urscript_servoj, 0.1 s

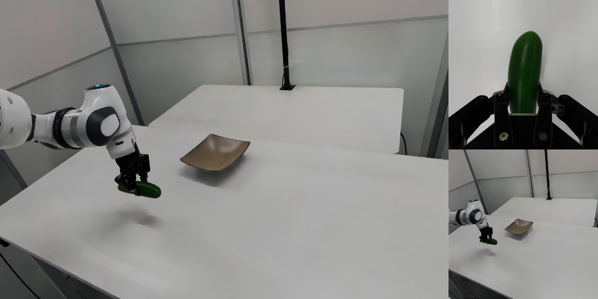R joints 10 0 12 -124 -1 124 100, 499 198 112, -1 0 -100, -98 -20 1, 43. Camera 119 -535 677, 63 57 -53, 57 -80 -18
servoj([0.1715, 0.0015, 0.2076, -2.1570, -0.0218, 2.1567, 1.7494])
rq_move(133)

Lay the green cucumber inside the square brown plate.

servoj([0.1713, -0.0078, 0.2074, -2.1665, -0.0165, 2.1593, 1.7440])
rq_move(247)
